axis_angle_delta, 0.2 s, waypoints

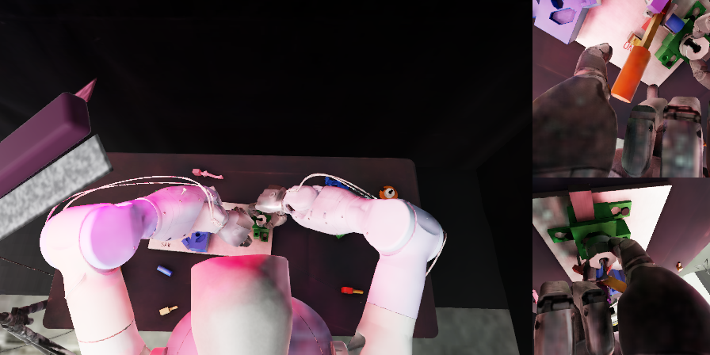R 434 -32 73, -10 19 -98, -80 -60 -3, 29, tips -52 -70 199, -48 -108 200, -28 -74 101, -8 -76 93, 11 -84 84. L 383 53 131, 38 3 -93, -28 -95 -15, 65, tips -56 58 198, -55 136 198, -28 79 96, -7 80 91, 12 87 82. Camera 74 -35 1201, 41 -1 -91, -3 -100 0

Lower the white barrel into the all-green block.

right position: 0.0 0.0 -0.2; gripper: 0.0; ring: 0.0 0.0 0.0
left position: 0.0 0.0 0.0; gripper: 6.7; thumb: 0.0 0.1 0.0; index: 0.0 -0.1 0.0
